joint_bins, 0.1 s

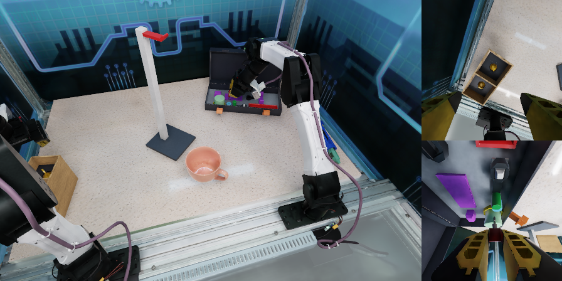R joints 0 142 129 -64 -31 112, 531 -222 81, 19 52 -83, -95 32 -2, 19. L joints 28 83 86 -78 2 5, 260 435 228, 23 10 -97, 37 -93 0, 93. Camera -225 73 694, 64 -17 -75, -26 -96 0

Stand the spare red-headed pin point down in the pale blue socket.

128 128 128 128 128 128 0 128 128 128 128 128 128 255
